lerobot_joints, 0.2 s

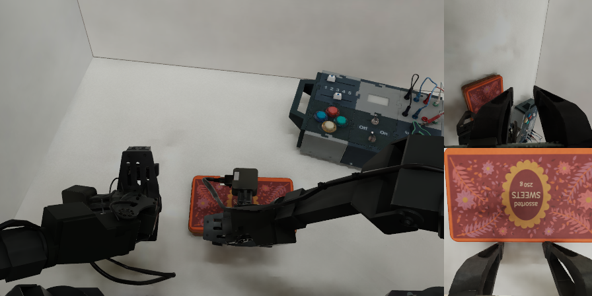R joints 64 23 34 -36 31 97, 206 6 38, 30 -1 -95, -4 -100 0, 59. L joints -56 -29 65 68 43 164, 246 172 212, 76 0 -65, 65 0 76, 30. Camera -110 44 820, 57 0 -82, 0 -100 0
{"right_j1.pos": 63.9, "right_j2.pos": 23.4, "right_j3.pos": 33.5, "right_j4.pos": -35.6, "right_j5.pos": 31.2, "right_j6.pos": 97.4, "right_grip.pos": 88, "left_j1.pos": -56.4, "left_j2.pos": -28.8, "left_j3.pos": 65.4, "left_j4.pos": 68.1, "left_j5.pos": 43.4, "left_j6.pos": 164.2, "left_grip.pos": 44}

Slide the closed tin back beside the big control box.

{"right_j1.pos": 57.5, "right_j2.pos": 25.1, "right_j3.pos": 30.4, "right_j4.pos": -36.7, "right_j5.pos": 29.0, "right_j6.pos": 88.2, "right_grip.pos": 90, "left_j1.pos": -56.4, "left_j2.pos": -28.8, "left_j3.pos": 65.4, "left_j4.pos": 68.1, "left_j5.pos": 43.4, "left_j6.pos": 164.2, "left_grip.pos": 45}
